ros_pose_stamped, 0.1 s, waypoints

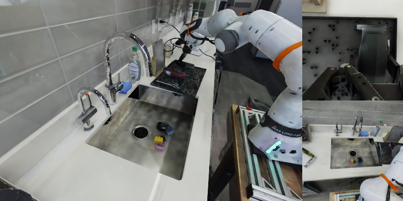R 533 -648 199, 34 -2 -94, -6 -100 0, 55. Camera 337 568 688, 26 -75 -60, -93 -37 5
pose: {position: {x: 0.5328, y: -0.6476, z: 0.1985}, orientation: {x: 0.985, y: -0.030, z: 0.172, w: 0.003}}
gripper: {position: 0.0545}

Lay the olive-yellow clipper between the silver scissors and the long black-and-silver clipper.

pose: {position: {x: 0.5159, y: -0.6393, z: 0.2507}, orientation: {x: 0.985, y: -0.031, z: 0.172, w: 0.004}}
gripper: {position: 0.0539}
